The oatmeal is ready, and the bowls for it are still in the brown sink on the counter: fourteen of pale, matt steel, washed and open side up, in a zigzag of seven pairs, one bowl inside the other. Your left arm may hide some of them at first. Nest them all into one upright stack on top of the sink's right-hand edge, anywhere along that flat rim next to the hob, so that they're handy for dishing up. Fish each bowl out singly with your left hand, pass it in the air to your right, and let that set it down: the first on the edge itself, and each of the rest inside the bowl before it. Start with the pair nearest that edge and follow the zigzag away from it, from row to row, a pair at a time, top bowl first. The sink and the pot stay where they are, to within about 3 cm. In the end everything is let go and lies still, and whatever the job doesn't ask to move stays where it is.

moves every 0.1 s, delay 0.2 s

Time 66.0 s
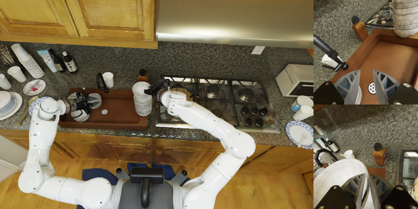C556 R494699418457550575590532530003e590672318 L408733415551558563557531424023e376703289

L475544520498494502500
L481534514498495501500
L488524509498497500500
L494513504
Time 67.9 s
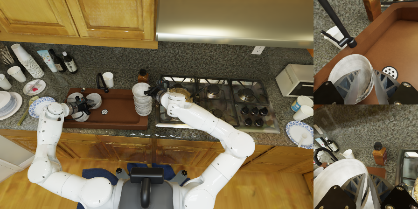C556 R493703418457550576590530531003e590674318 L397754425543561566564531430023e379708296

R500521500501500498497 L506514504
R500515500 L503510503
R501510500 L502506502
R502503501499500500523 L500502501500500500476
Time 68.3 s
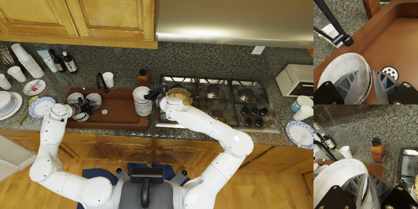C556 R493711418459551576591527531003e591676319 L399759426544561566564531429023e379709297

R501501500499500500523 L500501501500500500476
R501500501500501501516 L500500501500500500488
hold
hold
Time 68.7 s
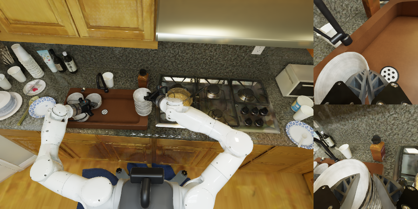C556 R493712418459551576591528531025e591676319 L399759426544561566564531429002e380710297

hold
hold
R502497499 L500491500
R503494497 L500482500
R503488494 L502466498
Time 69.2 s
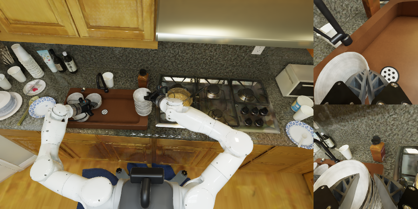C556 R494712418459551576591528531025e591676319 L399759426544562565563530429002e379709297

R503484492 L503454494
R501479491 L513456477502502500498
R500476491 L522463461502504499498
R491472492501499499500 L527470453501505500498
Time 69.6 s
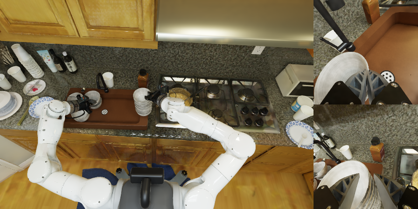C556 R495707415459551576591528531025e591674318 L401745422545561565563530429002e378705293

R483471492 L529473453501506500498
R476471492501498499500 L534469458502507500498
R475473493 L537466463501507500498
R473476492 L542460472502508499498
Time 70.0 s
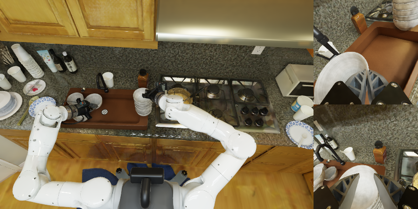C556 R489697412459552575591527532025e588669318 L413733403550560562558530424002e374701279

R470479491e478482504 L543457479502508499498
R468482490 L544456486502508499498
R469485491 L546454491503509499498
R470488491 L546453495503509499498
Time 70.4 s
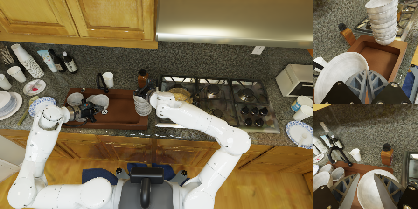C556 R478689408458552575591526532025e580663320 L430718393558559556550529418002e375699278

R471488491 L546453497502508498498
R476489493 L543455499502508498498
R480490494 L539457500503507499498e512499541
R486493496e490503507 L528467500502505499498e510498529
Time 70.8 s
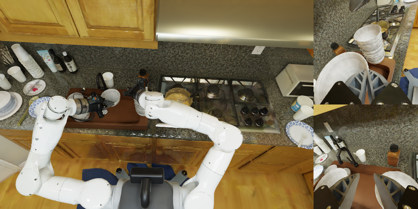C556 R467685405458552575591526533025e572659322 L449701391565558549540530413002e377700290

R490495497e493506508 L520475499502504498498
R494498498 L507488501
R497498499 L502496500
hold
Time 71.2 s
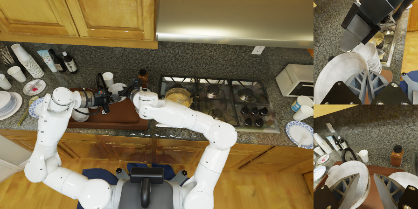C556 R463683404458551575591526533025e568660324 L457692391569556547535531412002e380699300

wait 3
R497503504501499500500
R495506508
R496514509
R497519509
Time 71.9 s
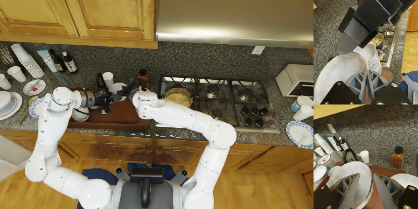C556 R462684405458550575591526534025e567660325 L457692391569556547535531412002e380698300

R498517506
R499513503 Le498493495
R499506501500500499475e499506504 Le498493495
R500504500500500499475e499505504 L499502501
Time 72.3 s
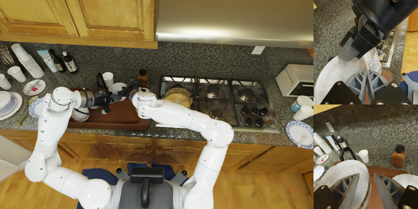C556 R461689408458550575591526533025e566662327 L458691390569555547535531412002e380698300

R498501498500499500488
hold
hold
hold
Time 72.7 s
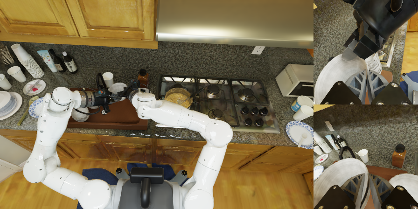C556 R461690408458551575591525533004e566664328 L457691391569556547535531412002e380697299

L499500500500500500524
L499499499500500500524
L495491497499500500517
L492483494
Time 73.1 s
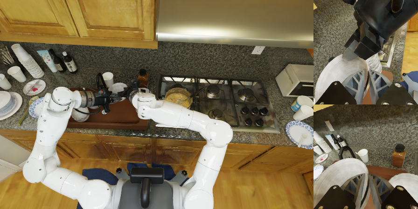C556 R461690408458551575591525534004e567664328 L457691391569556547535531412021e380696299

R510500503499500501496 L478477493500499500500
R519501506 L466476493500497500500e497486489
R538503514499501502496 L454499502500494501500e493494481
R551506517499501503496 L449526510499493502500
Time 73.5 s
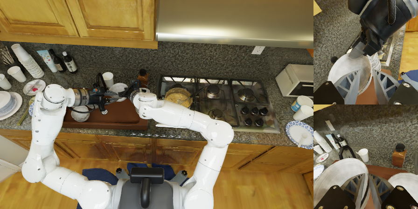C556 R464690409457551575590526534004e571665326 L449683388568556548536531412023e379695297

R560508521498502504496 L454545518497493502500
R559508519498501503496 L461550522497492501500
R545507515 L467554523497493501500
R532505511499501502496 L469556524498493502500
